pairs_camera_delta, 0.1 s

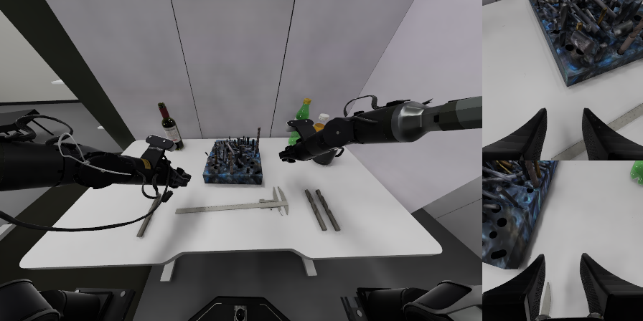R 174 -13 487, -20 22 95, 96 -16 24, 36. L -186 49 424, 26 18 95, 91 27 -31, 36. Camera 456, 0 -73 -68

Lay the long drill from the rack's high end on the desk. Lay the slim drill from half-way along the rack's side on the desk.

R: position x=-27 y=-31 z=+9 rotation rx=+13.0 ry=-4.3 rz=+0.9 grip=+1 | L: position x=+35 y=-15 z=-2 rotation rx=+11.1 ry=+7.2 rz=-1.4 grip=+1
